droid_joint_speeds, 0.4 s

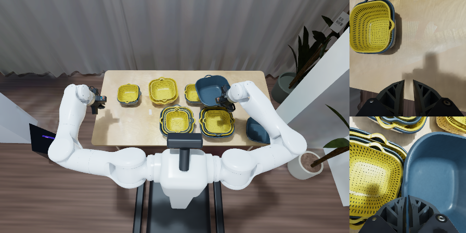R joints -31 -24 33 -106 -3 17 76, 448 -232 189, 26 25 -93, 91 25 32, 2. L joints 41 -12 -38 -76 -4 -4 -70, 446 471 151, 29 -19 -94, -96 -7 -28, 12. Camera -193 31 1240, 46 0 -89, 1 -100 0

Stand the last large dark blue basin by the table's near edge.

[0.08, -0.27, -0.08, -0.04, -0.06, -0.17, 0.12, 1.00, 0.00, 0.00, 0.00, 0.00, 0.00, 0.00, 0.00, 0.86]
